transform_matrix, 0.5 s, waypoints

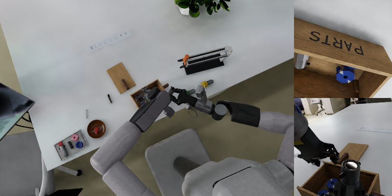R 449 -44 157, 75 64 -18, 60 -76 -23, 25. L 523 101 111, 41 21 -89, -47 88 -1, 44. Camera 283 172 1120, 20 -9 -98, -41 -91 0
right matrix: 0.285 0.601 0.747 0.449 -0.066 -0.765 0.641 -0.044 0.956 -0.232 -0.179 0.157; gripper: 0.025
left matrix: -0.783 -0.471 0.407 0.523 -0.422 0.882 0.209 0.101 -0.457 -0.008 -0.889 0.111; gripper: 0.044

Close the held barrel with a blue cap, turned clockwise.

right matrix: 0.285 0.602 0.746 0.449 -0.065 -0.764 0.642 -0.045 0.956 -0.232 -0.178 0.156; gripper: 0.012
left matrix: -0.792 -0.461 0.400 0.520 -0.413 0.887 0.206 0.102 -0.449 -0.002 -0.893 0.024; gripper: 0.045
